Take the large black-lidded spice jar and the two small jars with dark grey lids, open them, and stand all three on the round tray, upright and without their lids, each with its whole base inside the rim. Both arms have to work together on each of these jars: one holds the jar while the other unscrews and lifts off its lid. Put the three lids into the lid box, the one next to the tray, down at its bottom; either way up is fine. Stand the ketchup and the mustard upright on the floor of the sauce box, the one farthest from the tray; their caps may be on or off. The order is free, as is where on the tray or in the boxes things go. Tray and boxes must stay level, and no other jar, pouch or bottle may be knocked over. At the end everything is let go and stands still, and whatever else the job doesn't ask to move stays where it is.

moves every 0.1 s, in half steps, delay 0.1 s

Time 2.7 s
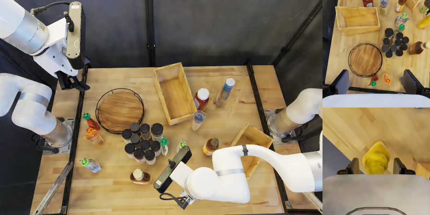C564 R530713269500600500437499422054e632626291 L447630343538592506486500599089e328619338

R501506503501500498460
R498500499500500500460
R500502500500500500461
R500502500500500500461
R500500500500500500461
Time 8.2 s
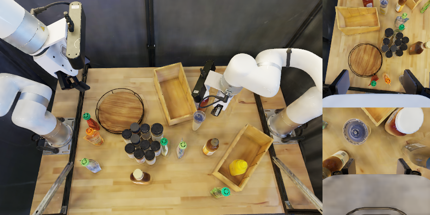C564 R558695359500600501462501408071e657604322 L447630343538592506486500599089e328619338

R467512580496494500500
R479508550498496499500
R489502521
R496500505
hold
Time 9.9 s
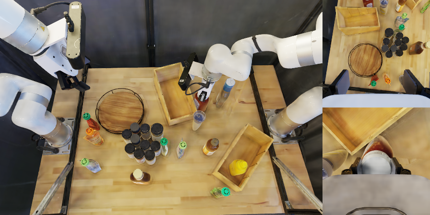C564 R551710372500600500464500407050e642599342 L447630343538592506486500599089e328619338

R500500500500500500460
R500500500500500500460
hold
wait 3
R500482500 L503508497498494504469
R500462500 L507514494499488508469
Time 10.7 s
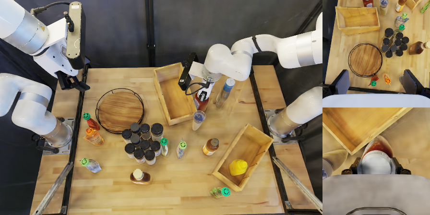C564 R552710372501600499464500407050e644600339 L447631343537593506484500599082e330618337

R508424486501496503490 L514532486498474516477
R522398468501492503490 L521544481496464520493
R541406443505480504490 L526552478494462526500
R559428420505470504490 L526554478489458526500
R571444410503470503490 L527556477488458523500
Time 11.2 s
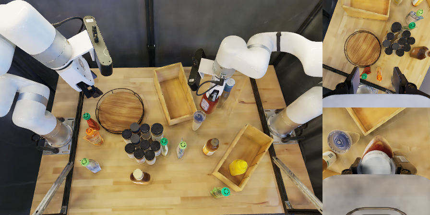C564 R561691358502600499479499402050e658604324 L452641339517598508452501588059e340610331

R572448409503470503490 L527554477486458523500
R573450407503470503490 L527554477485458522500
R571448406503470503490 L526556478483458521500
R571448406501470503490 L526556478481458520500
R570450403500468504490 L526554478480456518500
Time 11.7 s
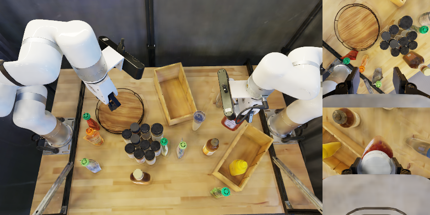C564 R582678333502600499508499400050e684616313 L458655332497600495420500560059e355602328

R571456402500466504490 L527554477479456515500
R572462400500464504490 L524556478477458514500
R551526428501476503490 L524558479476458512500
R531588456503488503490 L525556480475456509500
R521628485 L521556481474456506500
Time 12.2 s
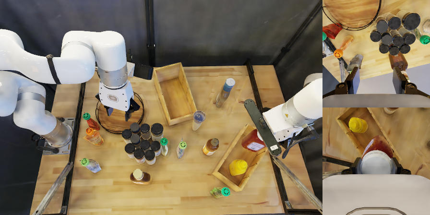C564 R596681311500600499532499405050e700627316 L466669325494595470402501522059e364599329

R509634499 L520558482474456505500
R508616506 L516558483474456505500
R510592506 L513560484475456503500
R505560504 L512564486477458499500
R505538504 L511568485477462497500
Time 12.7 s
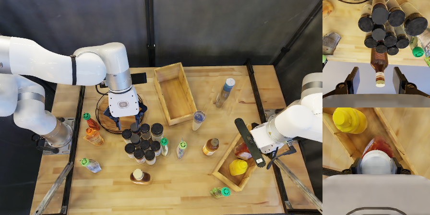C564 R597707311500600500532500405050e704631317 L473683321512585448402501479059e367599329

R502516501 L508592486487480499500
R502504501 L505614489
L497590490
L493560495
L499526497
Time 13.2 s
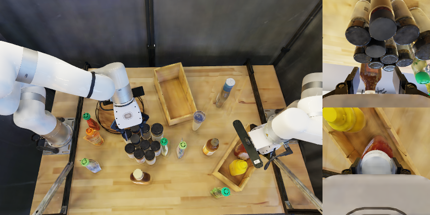C564 R597709311500600500532500405050e703630317 L475704319518582445404501471059e374598331

L496510498
hold
hold
R501500498500500500522 L501512498
R501498498500500500522 L501522498
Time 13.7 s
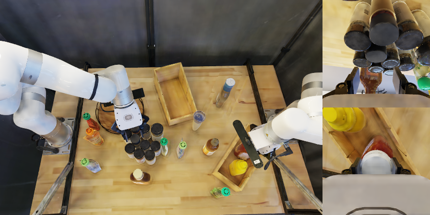C564 R597709311500600500532500405052e703630317 L475706318518582445404501471059e376598332

R500498500500500500519 L496528498
R499498502500500500505 L498528499
R501484503 L498524499
R502470501 L498520499
R492436494 L498516499
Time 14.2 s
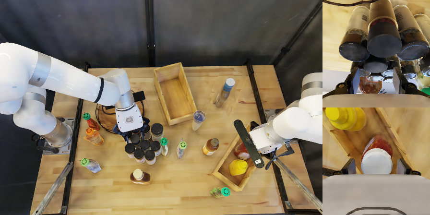C564 R598705311501600500533500405071e703630316 L475712318517582445404501471059e380598332

R487408490 L498516499
R469402474 L498510499499500502460
R458410465 L498504499499500502460
R466438471 L500500500500500500460
R478464480 L500500500500500500460
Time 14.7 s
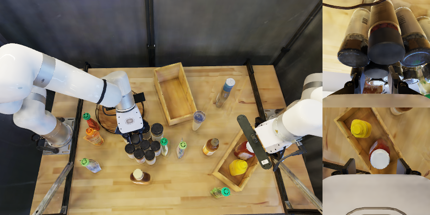C564 R591684305500600500532500405071e698626315 L475714318517582445404500471041e382598333

R490486492 L500500500500500500460
R497498497 L500500500500500500460
hold
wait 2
R494496504495496502500 L500486500
R487492505490494504500 L500472500
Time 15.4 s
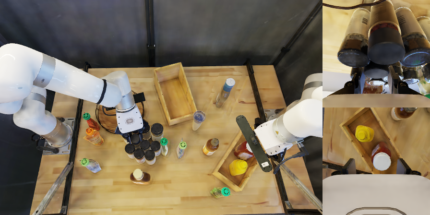C564 R590682304499600499534499406071e696623315 L474713318516582445404499471041e380598332

R475484509477488508500 L504450502
R464476513468480510500 L504438502
R459470520462478513500 L507420503
R454468522458476513500 L506408502
R454470522457476515500 L507400503
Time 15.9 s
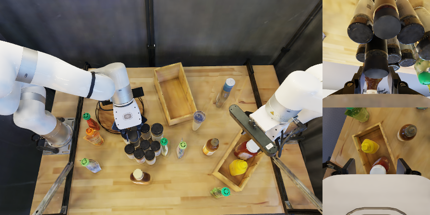C564 R580675307491595469554479419071e692617321 L474697318515582445404498471041e371598331

R455472520457478515500 L507402503
R451470523458482517500 L499408517
R444468527459486520500 L492414531
R440466529460492524500 L474452569
R438468531461496527500 L457492599
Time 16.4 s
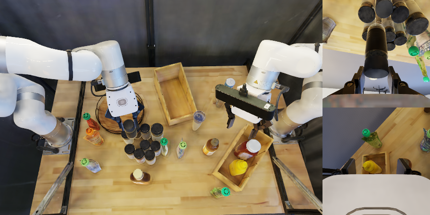C564 R566666312483573434574466442071e681607332 L471676325516582445404500472041e362600329

R441472532461496527500 L448518611
R441476532461496527500 L446528610
R441482534464502529500 L446532610
R438484535466508529500 L446534610
R437490537469514528500 L446536610
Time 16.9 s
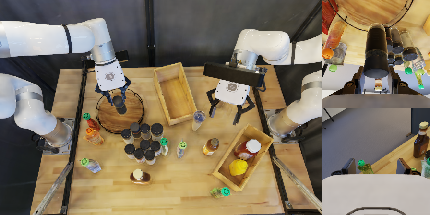C564 R549658320466539414585473454071e668601341 L456684354516582445404500472041e364600330

R434494540471520527500 L447540608
R436500541473524528500 L452560595
R436504541473524528500 L459580583
R433514542477528523500 L475582546
R430520545484536517500 L489576515
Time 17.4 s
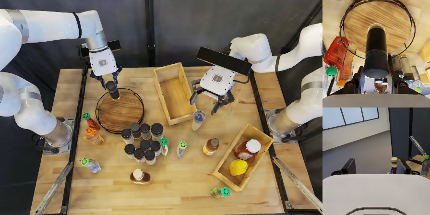C564 R531656331441504420579485441071e655599346 L445700376517582445404501471041e375598336

R432526545488540514500 L496554500
R432530544490540513500 L494534498
R430538545492540508500 L498514499500500500522
R430540545496540505500 L499502497500500500522
R430546545501542498500 L500496500500500500520
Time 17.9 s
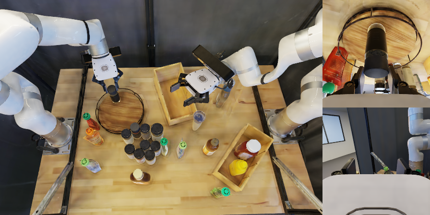C564 R511663346414490450550488415071e642600349 L445708376517582445404500471055e380598339

R427552546505542489500 L500496500500500500507
R425552545505540487500 L501500503506498502500
R424554547506542490500 L501504503513496505500
R424562549508536482500 L500506500524490510500
R424566549510530471500 L498508499533486514500
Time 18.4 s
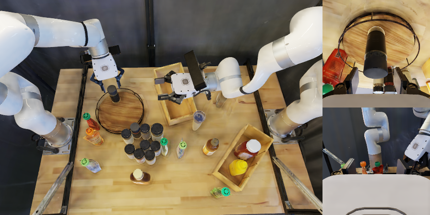C564 R492678361401505489511490401071e627603351 L445709378515588455406498465062e376598336

R421562554510530471500 L499510497539486516500
R419562549510528471500 L501512498543486518500
R420570543508522475500 L500510496541488517500
R418572537505518483500 L498510495538488518500
R419582529504510491500 L500508496527494513500
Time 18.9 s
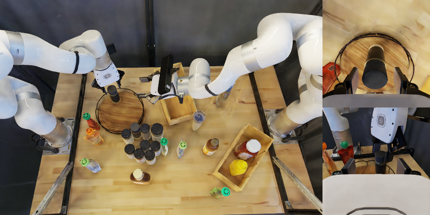C564 R472696374405529514485499401071e607614352 L444711380503600493414499449062e366599327

R419588523 L500506494515500506500
R428586518 L500502500507498503460
R432580513 L500502500502500501460
R439562512 L500500500500500500460
R446544510 L498500499500500500460
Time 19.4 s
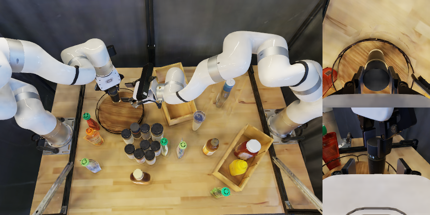C564 R453716377406530515484500401071e588634354 L444712379500600500414500449041e366599325

R449530509 L500500500500500500460
R448526511 L500500500500500500460
R458522508 L500496500
R466516508 L500492500
R481508503499500502460 L502492501
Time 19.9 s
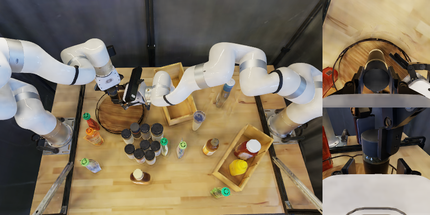C564 R442722379406530515484500401071e581648355 L444712379500600500414500449041e366600325

R493502501499500502460 L502496501
R500500500500500500460
R499500502500500500460
R500500500500500500460
R500500500500500500460
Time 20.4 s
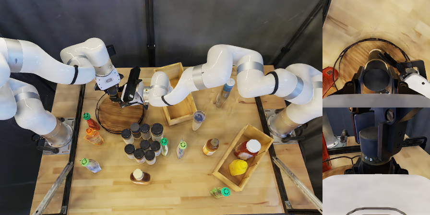C564 R441722379406529515484499401044e580651355 L444711379500600500414500449041e365600324

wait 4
L500500500500484500490
L500498500500468500490
L500498500500446500490
L502498501500426500490
L502500501500418500490
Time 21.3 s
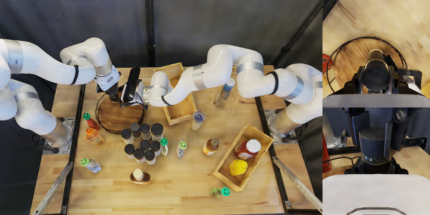C564 R441722380406529515484499401044e580651355 L444711379500600500443500418041e366600323

L500500500500414500490
L500498500500416500490
L501498498502416501490
L501496498502414501490
L501494498500416500490
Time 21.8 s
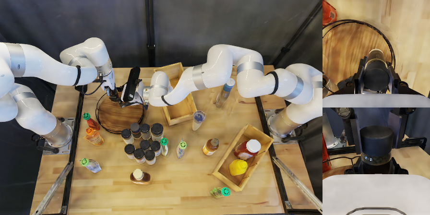C564 R441723380406530515484499401044e580651355 L444710379500600500535500406041e369600318

L500496500500428500490
L500498500500438500490
R499498502 L501484498499468502490
R499502502 L501470498
L501464503
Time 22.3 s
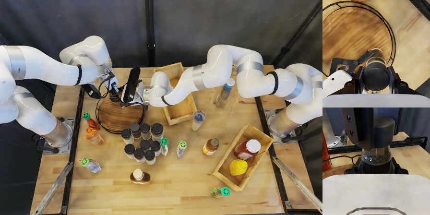C564 R441723379406530515484499401044e580651355 L444707379499600500565500424041e370601315

R499504502 L501464503
L501478503
L501494503
hold
hold
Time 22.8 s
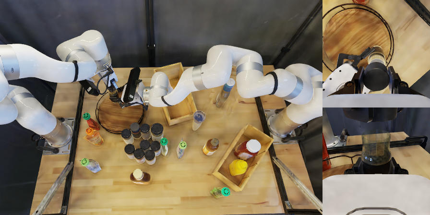C564 R441723380406529515484499401044e580651355 L444702379500600500565500424041e368601313

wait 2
R502500501500500500524
R502500501500500500524
R503500499500500500521
R504498500500500500506
R519492497
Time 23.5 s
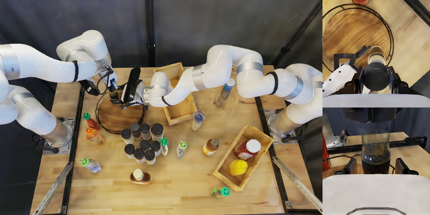C564 R441723380406529515484499401067e581648355 L444702379499600500565500424041e368601313

R530484495
R551468491
R570456488
R581438486 L503490499
R583422487 L505482498
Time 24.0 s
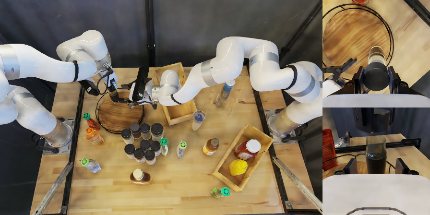C564 R457712377406529515484499401067e592630353 L444701379499600500565500424041e369601315

R587412482 L533474498
R591406479 L556470495
R597416469501496503500 L579478492501510498490
R600424461500494504500 L593488489501522498490
R606442448499490502500 L598498488500522500490
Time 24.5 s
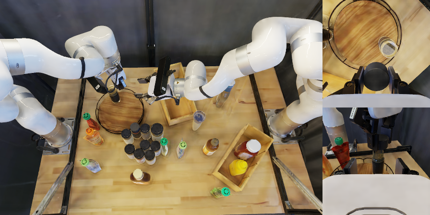C564 R479693371405528513486500401067e613610350 L459696378500600500560500420041e375599320

R607450440500488504500 L598502488500518500490
R608458436500488506500 L599504487497518501490
R609462435500488506500 L601506485497516501490
R609462435500488504500 L601506485498516499490
R610460433500486504500 L601508485498518499490
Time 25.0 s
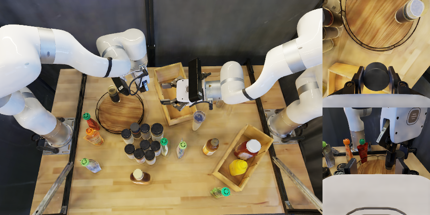C564 R507682356403524503497499400067e643601347 L485697375500600500546500411041e391599335

R609458435501486507500 L598518488500516500490
R609460435501488507500 L596528488498518499490
R602462436500488506500 L588544486498518499490
R596460440500488506500 L581556488498516499490
R570470457501492507500 L563574489497510501490
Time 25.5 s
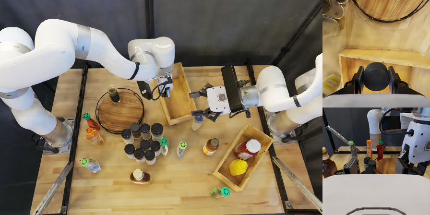C564 R534673340402520493507499400067e673603346 L508706372500600501531500405041e409605348

R542478472502494505500 L550584495
R521494485 L530594495
R505494493 L519598497
L504592500
L498582499
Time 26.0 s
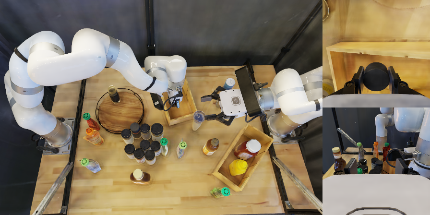C564 R539670336402518490510500400067e684607346 L517728371500600500530500405041e422614354

L496562498
L494546498
L497528501
L498520499
L501510498
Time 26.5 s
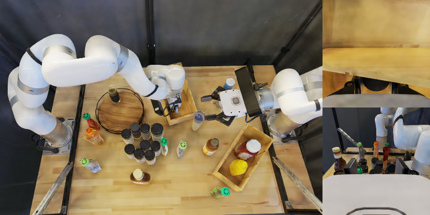C564 R539670336402518490510500400067e684607346 L516739371500600500530500405041e427619356

hold
hold
hold
L500500500500500500520
L500498500500500500519
L500498500500500500517
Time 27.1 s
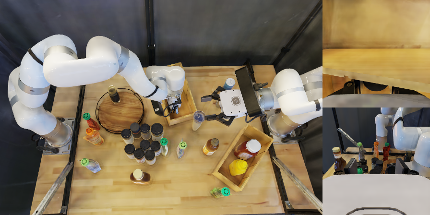C564 R539670336402518490510500401067e684607346 L516740371500600500530500405054e427619356

L500496500500500500506
L500482500
L502468501
L504432502
L502404501
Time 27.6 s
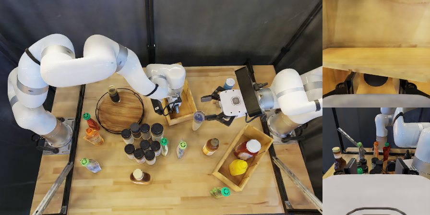C564 R539670336402518490510500401067e684607346 L515733371498600499530500405059e424616354

L500382496
L489378489
L454406470
L424436454502504496500
L401466440
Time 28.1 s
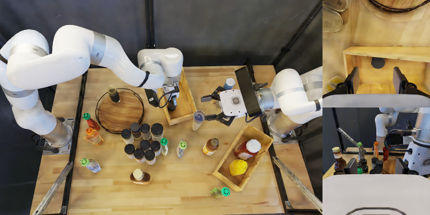C564 R539670336402518490510500401067e685607346 L506709365500600499529499404059e409605345

L396480438502504501500
L398486443
L405486446502504501500
L433488464
L457492478
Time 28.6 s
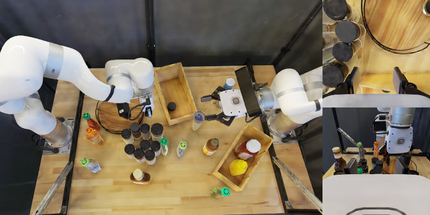C564 R539670336402518490510500401067e685607346 L483705351500600500526500403059e389598332

L480498490
L494500498
hold
hold
L492502484
L484506470
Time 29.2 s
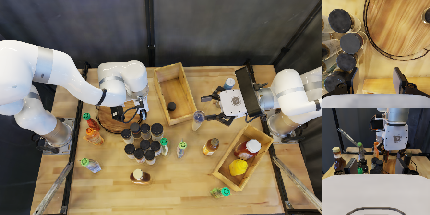C564 R539670336402518490510500401067e685607346 L480705349500600500527500404059e384598329

L469518438
L455530414
L463548437
L481560473
L487552488
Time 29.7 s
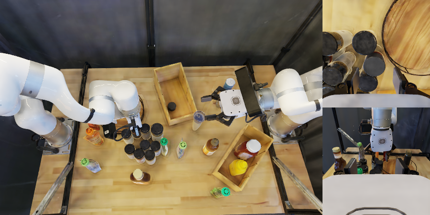C564 R539670336402518490510500401067e685607346 L474714335501600500527500404059e380598326

L492534494
L496516498500500500460
L496506498500500500460
L498500499500500500460
L500500500500500500460
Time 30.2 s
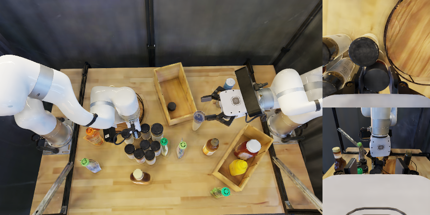C564 R539670336402518490510500401067e684607346 L473718334500600500526500404041e383598327

L500500500500500500460
L500500500500500500460
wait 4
R484506507 L500486500
R469510513 L500474500
R436526530500498494500 L504452500
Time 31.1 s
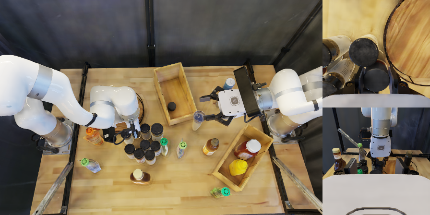C564 R536671337402517490511500401067e677605346 L473716334499600500526500403041e381598326

R409534543499496491500 L504440500
R392542553500498489500 L508422501
R385546554503498488500 L506412502
R383546553502498490500 L508404501
R383544553499498491500 L507404503
